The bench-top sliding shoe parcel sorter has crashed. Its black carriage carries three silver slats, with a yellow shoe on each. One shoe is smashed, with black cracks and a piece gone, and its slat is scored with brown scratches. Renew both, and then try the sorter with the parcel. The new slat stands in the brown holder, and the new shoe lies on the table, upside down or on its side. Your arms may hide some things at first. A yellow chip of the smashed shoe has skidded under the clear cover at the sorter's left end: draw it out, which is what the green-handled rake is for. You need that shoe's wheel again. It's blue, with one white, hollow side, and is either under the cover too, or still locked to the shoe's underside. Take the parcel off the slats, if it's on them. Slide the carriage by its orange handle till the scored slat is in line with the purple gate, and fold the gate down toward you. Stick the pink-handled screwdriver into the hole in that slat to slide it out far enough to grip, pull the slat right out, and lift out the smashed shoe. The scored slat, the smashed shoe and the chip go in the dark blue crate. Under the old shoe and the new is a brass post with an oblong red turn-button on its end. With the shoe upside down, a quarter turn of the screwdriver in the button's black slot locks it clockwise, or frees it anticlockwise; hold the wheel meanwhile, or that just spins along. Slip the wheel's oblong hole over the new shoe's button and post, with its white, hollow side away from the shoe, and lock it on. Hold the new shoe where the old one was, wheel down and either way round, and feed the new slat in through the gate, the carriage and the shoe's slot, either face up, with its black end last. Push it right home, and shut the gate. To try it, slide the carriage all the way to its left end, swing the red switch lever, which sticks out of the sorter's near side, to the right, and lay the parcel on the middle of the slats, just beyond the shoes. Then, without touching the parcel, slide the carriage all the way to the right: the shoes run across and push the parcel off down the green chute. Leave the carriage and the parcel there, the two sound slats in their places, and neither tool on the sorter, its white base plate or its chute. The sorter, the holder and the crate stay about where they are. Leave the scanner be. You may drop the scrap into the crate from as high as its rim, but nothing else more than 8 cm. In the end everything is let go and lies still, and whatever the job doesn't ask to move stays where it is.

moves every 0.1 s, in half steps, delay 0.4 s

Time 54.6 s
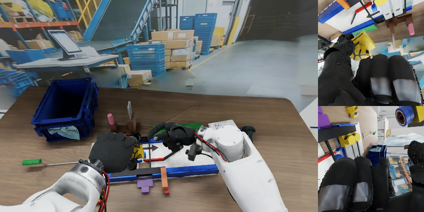C546 R493623332409466476542429443045e565612243 L478609312553577536486466593028e380579240

R489492496471500519500 L481520521543494467490
R492496496483500511500 L484522524538494471490
R496498498492500506500 L488514520526496478490
L493512516515496487490
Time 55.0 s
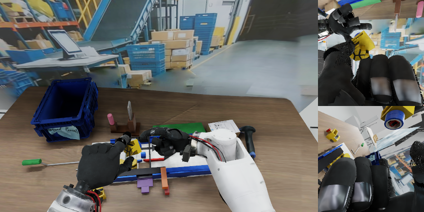C546 R489619330419442492558424469049e559613243 L476607313569543558472442576028e383584228

L496500511508498494490
L499496506
L501492504
L503492503
